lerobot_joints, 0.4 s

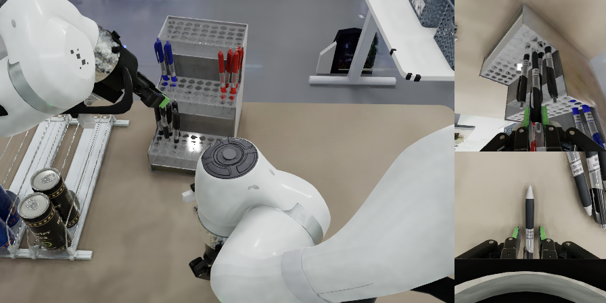R joints 29 7 23 -135 -7 144 28, 311 -10 15, 1 0 -100, 51 -86 0, 25. L joints -19 2 -4 -123 -38 152 -118, 596 125 186, 32 -49 -81, 81 58 -3, 15. Camera 8 5 719, 65 -2 -76, 0 -100 2
{"right_j1.pos": 29.2, "right_j2.pos": 7.1, "right_j3.pos": 23.1, "right_j4.pos": -135.4, "right_j5.pos": -6.7, "right_j6.pos": 143.8, "right_j7.pos": 27.7, "right_grip.pos": 29, "left_j1.pos": -18.8, "left_j2.pos": 2.4, "left_j3.pos": -3.8, "left_j4.pos": -123.4, "left_j5.pos": -38.1, "left_j6.pos": 152.1, "left_j7.pos": -117.8, "left_grip.pos": 18}

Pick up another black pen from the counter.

{"right_j1.pos": 29.2, "right_j2.pos": 7.3, "right_j3.pos": 23.0, "right_j4.pos": -135.4, "right_j5.pos": -6.8, "right_j6.pos": 143.9, "right_j7.pos": 27.8, "right_grip.pos": 0, "left_j1.pos": -18.9, "left_j2.pos": 3.4, "left_j3.pos": -4.1, "left_j4.pos": -123.7, "left_j5.pos": -39.3, "left_j6.pos": 153.6, "left_j7.pos": -116.6, "left_grip.pos": 0}
